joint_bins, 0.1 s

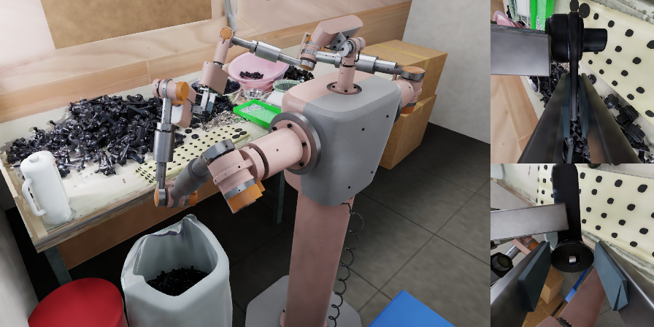R joints -1 106 37 -27 89 94 21, 511 108 184, -22 53 -82, 32 -75 -58, 39. L joints -131 -88 114 -122 -43 104 90, 523 148 170, 40 -65 -65, -35 54 -76, 6. Camera -487 752 740, 63 -53 -56, -64 -77 0

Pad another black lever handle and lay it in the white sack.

128 129 128 129 128 128 127 119 128 128 128 128 128 128 128 0
